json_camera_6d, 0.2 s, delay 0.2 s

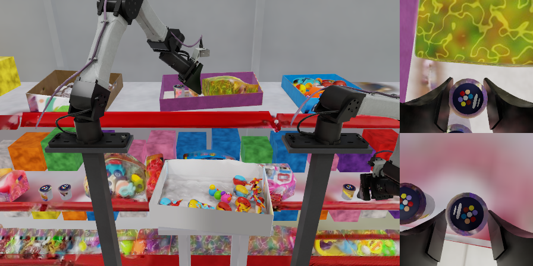R 668 245 1191, -12 12 99, 99 -7 13, 60. L -8 -174 1177, 75 48 45, 27 40 -88, 46. Camera 763, 0 -90 -44
{"right": {"position": [0.668, 0.245, 1.191], "rotation": [-0.085, -0.990, 0.109, 0.989, -0.070, 0.132], "gripper": 0.060}, "left": {"position": [-0.008, -0.174, 1.177], "rotation": [0.601, -0.781, -0.169, 0.266, 0.395, -0.879], "gripper": 0.046}}

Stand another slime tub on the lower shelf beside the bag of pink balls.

{"right": {"position": [0.674, 0.252, 1.139], "rotation": [-0.082, -0.993, 0.087, 0.986, -0.068, 0.151], "gripper": 0.060}, "left": {"position": [-0.007, -0.260, 1.141], "rotation": [0.587, -0.785, -0.198, 0.262, 0.416, -0.871], "gripper": 0.034}}
